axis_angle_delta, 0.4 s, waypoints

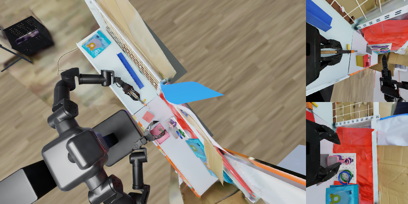R 452 -144 164, 99 5 -12, 5 -100 0, 76. L 399 159 17, 22 -84 -50, -97 -26 0, 16. Camera 418 -52 1194, 6 10 -99, 84 -55 0

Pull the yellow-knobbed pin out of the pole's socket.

right position: -0.5 2.6 0.3; rotation: 0.04 0.84 0.55 5.0; gripper: 3.4
left position: 0.2 0.1 2.2; rotation: 1.00 0.08 -0.06 0.6; gripper: 0.0
